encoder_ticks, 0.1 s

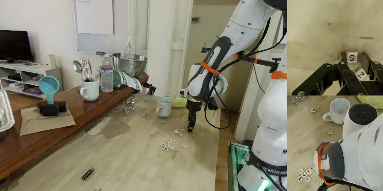R joints -28 -1 -8 -163 -1 163 -46, 292 -210 13, 0 -1 -100, -19 98 -1, 32. Camera 223 634 518, 35 -86 -38, -92 -39 5
1730,2033,1959,190,2034,3901,1521,32

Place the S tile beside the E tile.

1730,2033,1960,194,2033,3897,1523,31
